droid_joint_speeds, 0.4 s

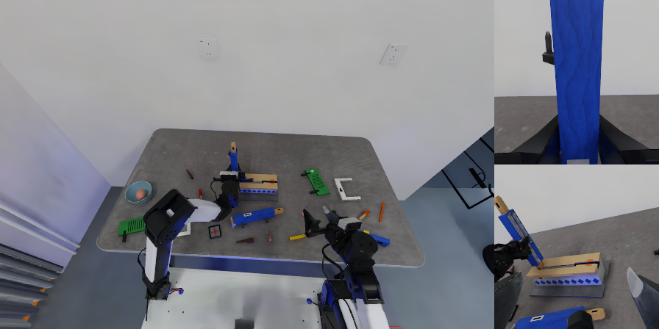R joints 4 16 26 -18 -21 20, 226 -226 259, 90 41 -18, 32 -87 -39, 89. L joints -40 113 55 60 -41 1, 464 73 185, 100 2 -2, 2 -100 1, 26. Camera -105 -5 890, 64 3 -77, 5 -100 1

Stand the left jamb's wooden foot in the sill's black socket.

[0.00, 0.00, 0.00, 0.00, 0.00, 0.00, 0.00, 0.01, 0.06, -0.03, 0.08, 0.01, 0.00, 1.00]
